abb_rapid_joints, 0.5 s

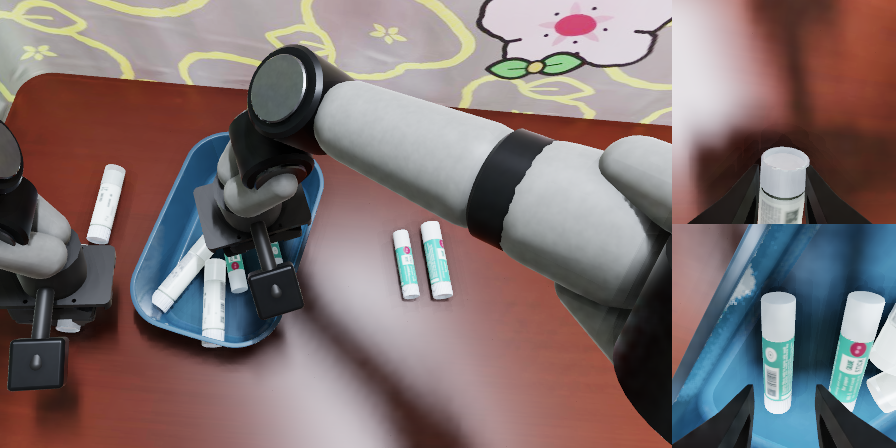R joints -59 1 -71 -53 -58 -50 -54, 472 33 52, 8 -4 -100, -20 98 -6, 32. L joints -71 19 -106 -45 -42 -55 -31, 405 245 25, -18 21 -96, 0 98 21, 23. Camera 232 3 601, 41 -9 -91, -10 -99 5
T_ROB_R: MoveAbsJ [-59.2,0.9,-70.9,-52.6,-58.5,-49.8,-54.4], vmax, fine, tool0;
T_ROB_R: g_MoveTo 32.0;
T_ROB_L: MoveAbsJ [-71.2,18.8,-106.1,-45.2,-42.4,-54.6,-31.3], vmax, fine, tool0;
T_ROB_L: g_MoveTo 22.7;

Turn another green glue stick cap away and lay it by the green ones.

T_ROB_R: MoveAbsJ [-55.7,-3.3,-70.3,-46.6,-64.5,-48.6,-53.5], vmax, fine, tool0;
T_ROB_L: MoveAbsJ [-70.9,18.5,-105.9,-44.5,-42.8,-54.6,-31.0], vmax, fine, tool0;
T_ROB_L: g_MoveTo 37.7;
